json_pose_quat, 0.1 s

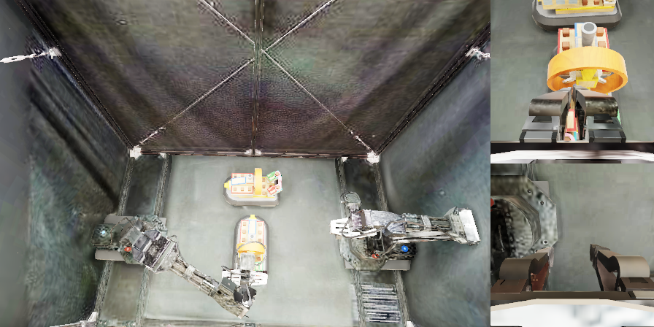R 2 -333 203, -1 2 -100, 1 100 2, 45. L -81 25 160, 74 -1 -67, -3 -100 -1, 0. Camera -219 19 1228, 44 2 -90, 3 -100 0
{"right": {"position": [0.002, -0.333, 0.203], "rotation": [0.006, -0.004, -1.000, -0.010], "gripper": 0.045}, "left": {"position": [-0.081, 0.025, 0.160], "rotation": [0.000, 0.913, -0.018, 0.408], "gripper": 0.000}}

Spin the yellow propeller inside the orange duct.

{"right": {"position": [0.001, -0.333, 0.199], "rotation": [0.004, -0.001, -1.000, -0.001]}, "left": {"position": [-0.081, 0.025, 0.163], "rotation": [0.004, 0.914, -0.016, 0.406]}}
